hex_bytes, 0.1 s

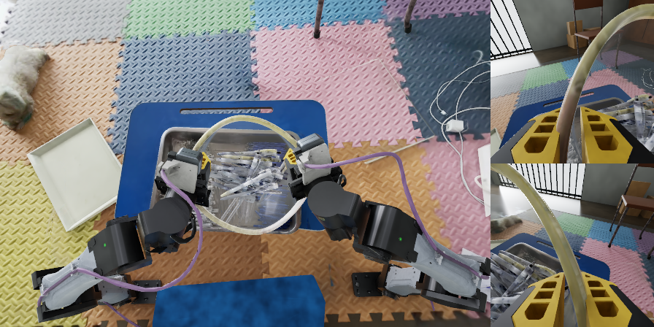R 73 605 254, -35 28 89, 92 -10 39, 13. L -128 597 244, 23 21 95, 96 8 -25, 12. Camera 871, -5 93 35, 100 5 0

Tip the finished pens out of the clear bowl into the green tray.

8388077C77F786D7FB8537FA7FD7F87D07F47E6FF1
